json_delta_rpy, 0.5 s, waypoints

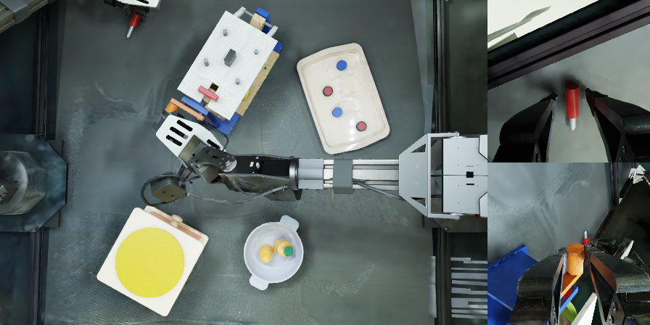R 121 138 111, 48 60 -64, 33 55 77, 18. L 369 227 17, 1 0 -100, -34 -94 0, 29. Camera -7 -7 856, 6 0 -100, 0 -100 0

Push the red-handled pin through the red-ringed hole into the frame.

{"right": {"position": {"x": -5.0, "y": -10.0, "z": 30.0}, "rotation": {"roll": -0.6, "pitch": 0.0, "yaw": -0.3}, "grip": 0.00}, "left": {"position": {"x": 1.0, "y": 0.5, "z": 0.4}, "rotation": {"roll": -0.2, "pitch": 0.1, "yaw": -0.7}, "grip": 0.00}}
